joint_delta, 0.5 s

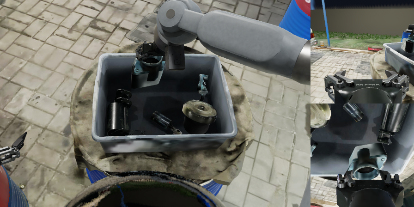R joints -130 -68 94 83 -16 30 -48, 642 -39 177, 45 18 -87, -14 98 13, 69. L joints 109 -61 -75 -134 -43 34 23, 424 338 148, 92 -27 -28, -27 -96 1, 102. Camera -1 4 848, 58 -6 -81, -3 -100 5

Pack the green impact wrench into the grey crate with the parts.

R438373499410523416473458
